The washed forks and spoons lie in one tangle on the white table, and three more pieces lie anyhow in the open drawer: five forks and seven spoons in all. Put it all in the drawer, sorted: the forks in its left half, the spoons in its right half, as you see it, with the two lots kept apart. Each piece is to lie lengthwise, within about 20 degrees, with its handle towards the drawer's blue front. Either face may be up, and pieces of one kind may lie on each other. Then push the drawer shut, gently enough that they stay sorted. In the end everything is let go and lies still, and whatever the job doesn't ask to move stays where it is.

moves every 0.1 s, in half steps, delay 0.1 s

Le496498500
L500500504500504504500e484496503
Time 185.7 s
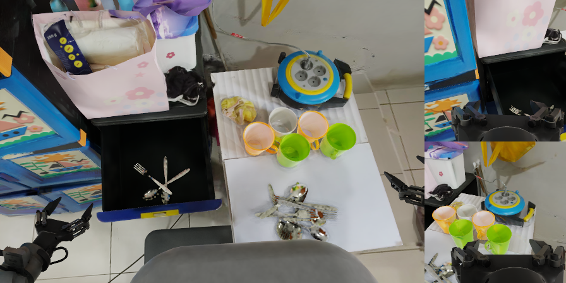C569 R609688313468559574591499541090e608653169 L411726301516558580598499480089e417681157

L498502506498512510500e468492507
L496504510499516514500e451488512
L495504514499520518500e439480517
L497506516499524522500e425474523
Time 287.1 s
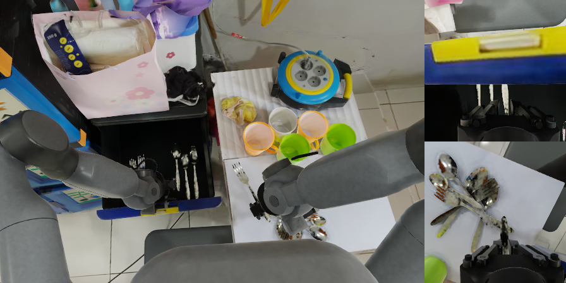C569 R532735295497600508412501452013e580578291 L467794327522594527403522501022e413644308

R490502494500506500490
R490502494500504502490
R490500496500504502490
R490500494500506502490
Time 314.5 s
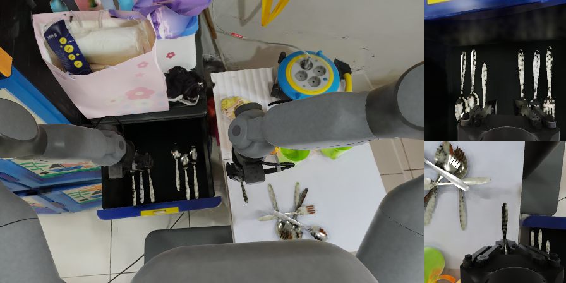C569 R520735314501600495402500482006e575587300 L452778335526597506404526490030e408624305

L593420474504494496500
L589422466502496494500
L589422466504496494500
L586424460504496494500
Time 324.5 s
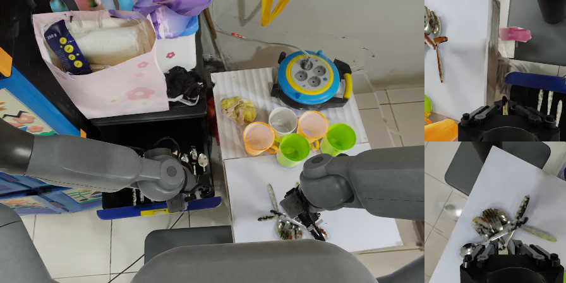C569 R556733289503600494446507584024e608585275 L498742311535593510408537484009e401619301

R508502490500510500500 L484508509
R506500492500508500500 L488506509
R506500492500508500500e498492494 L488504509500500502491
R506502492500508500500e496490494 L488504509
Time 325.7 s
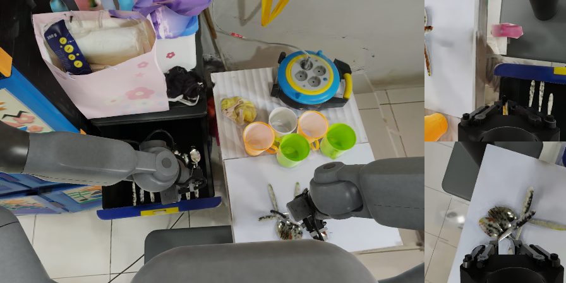C569 R560734286503600494459507591024e609584271 L492744315532594509407533484009e400618300

R506500494500504500500 L490504506
R504500494500506500500 L490504504
R502502494 L492504504
R500502494500550498500e516512493 L494502504
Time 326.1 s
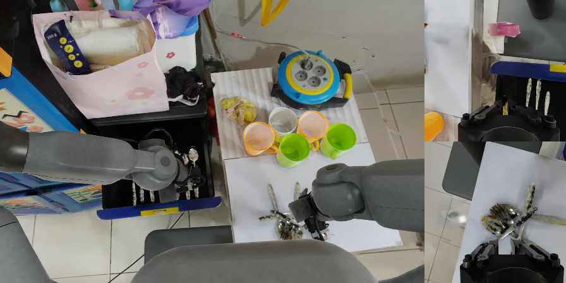C569 R561734285503600494462507592024e610584270 L491745316531595509407532485009e400618300

R500500496502596494500e543538482 L496500502
R496500498504604494500
R488500499504604498500
R502500498502564494500
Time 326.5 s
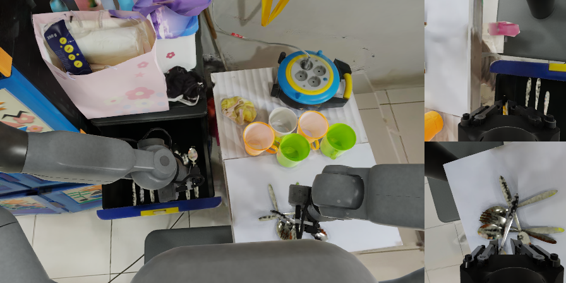C569 R560734285501600494531506595024e613587269 L490745316531595510407532485009e400618300

R508500496500528496500e482486509
hold
R504500498
hold
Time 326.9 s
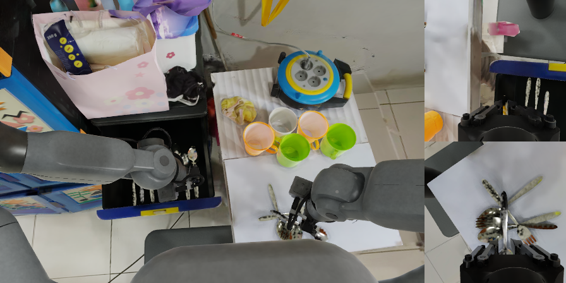C569 R561734284502600493542505590024e611585270 L490745316531595510407532485009e400619300

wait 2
L498518510500500502491e510510508
L489566533504498506491e527536523
L477626557508496510491e546572538
L465674564513498511491e562604543
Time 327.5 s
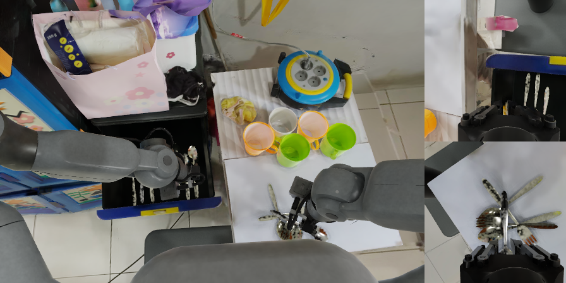C569 R561734284502600493542505590024e611585270 L488762324528595515405530486009e407630305

L461698562517504513491e572624537
L462698544519510515491e577632527
L473676527519514511491e573624511
L488636511514516507491e560602501
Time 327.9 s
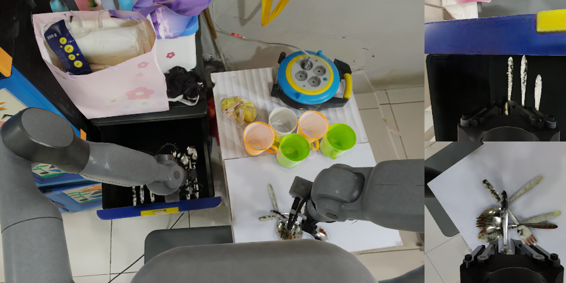C569 R561734284502600493542505590024e611585270 L483796332523594524403524497009e418648309

L494584506510512506491e538564496
L498532506506504502491e516526497
L500506506
hold
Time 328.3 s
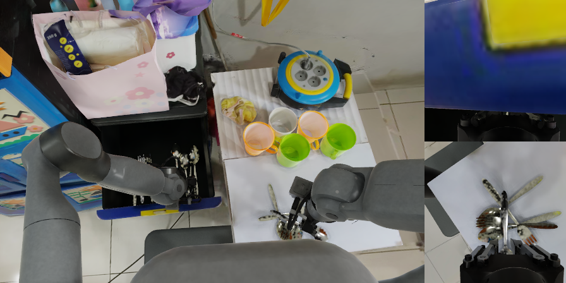C569 R561734284502600493542505590024e611585270 L482806333522594527402522502009e424658309

hold
hold
hold
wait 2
R500504500500500500495 L500500500500500500514
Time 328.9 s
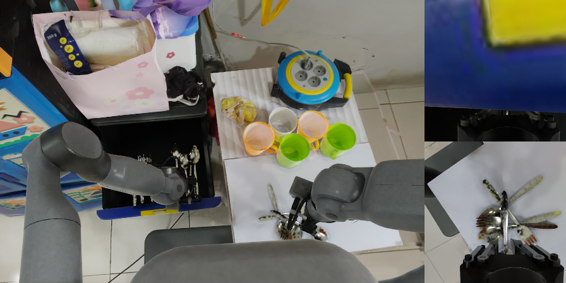C569 R561734284502600493542505590024e610584270 L482806333522594527402522502009e424658309

R498508500502500500495 L500500498500500500510
R498512502502500502500e461476524 L500500498500500500507
R496512498e449468528
R512514497502498498500 L498490494
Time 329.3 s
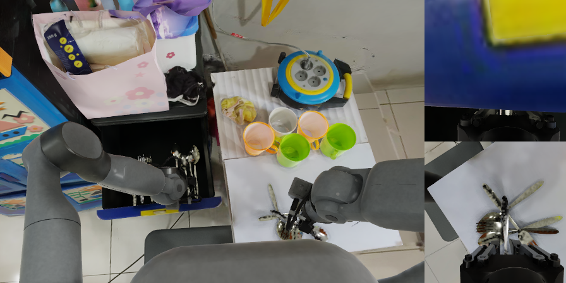C569 R560736284500600494542505591020e607583273 L482806333522594528402522502018e424658309

R506518502504500502500 L496480492
R502514496e465486524 L494482494
R500512496502500502500e455482528 L492482494
R510512498 L492482492
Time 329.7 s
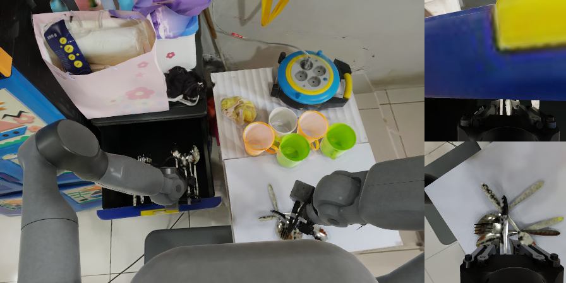C569 R560738285499600498542503591020e602581276 L482802332522594527403522502018e423655309

R504514496502500500500 L492480494
R500514500 L494482494
R500510496e492502510 L494488496
R500508498500500502500e490500510 L494490496
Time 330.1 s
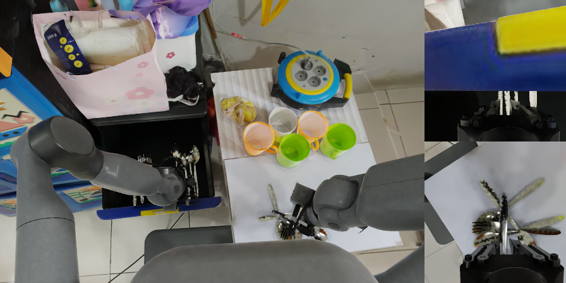C569 R560741285498600499542502591020e600581279 L481799331522594527403522502018e421652310

R504508500 L494488496
R504508502502502500500 L494488496
R502506504 L494488496
R500506500 L494490496
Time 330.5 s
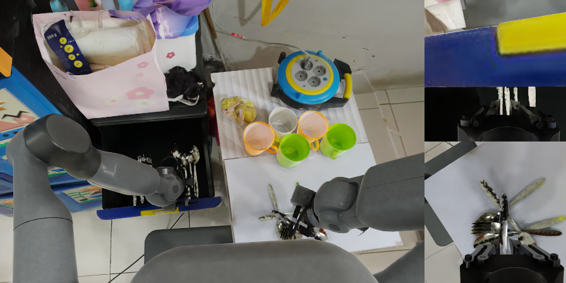C569 R561742285498600500542501591020e599582281 L481797330522594527403522502018e420651310

R500506500502500502500 L496490498e486496497
R498506502 L496490496e486498497
R500506498 L498490494
R500506500 L500490496
